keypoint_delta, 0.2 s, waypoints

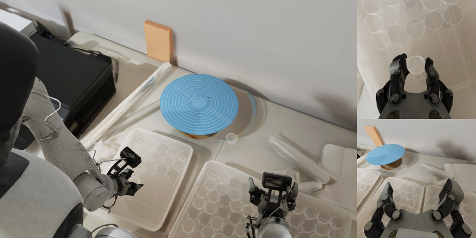R 270 890 432, 18 24 95, 98 0 -18, 120. L -155 1080 521, 43 76 49, 76 0 -65, 43. Camera 1108, 0 81 59, 100 0 0

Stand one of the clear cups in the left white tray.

R499501512503507497492507501 L500500500512500489489500510
